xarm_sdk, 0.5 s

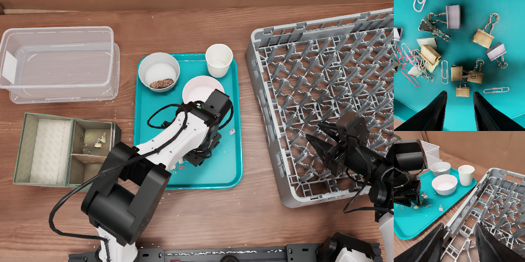R 272 -206 204, 69 60 -40, 65 -76 -1, 39. L 279 53 31, -2 -2 -100, 75 -66 0, 33. Camera 61 61 906, 30 0 -95, -3 -100 -1
right.set_servo_cartesian([272.3, -206.1, 203.8, -177.9, -66.4, 38.6])
right.set_gripper_position(354)
left.set_servo_cartesian([278.8, 53.4, 31.0, -179.8, 1.5, 48.7])
left.set_gripper_position(303)

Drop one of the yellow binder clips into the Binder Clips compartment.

right.set_servo_cartesian([272.2, -205.9, 204.1, -178.0, -66.4, 38.8])
right.set_gripper_position(362)
left.set_servo_cartesian([278.1, 53.0, 19.9, -179.3, 0.3, 47.8])
left.set_gripper_position(307)
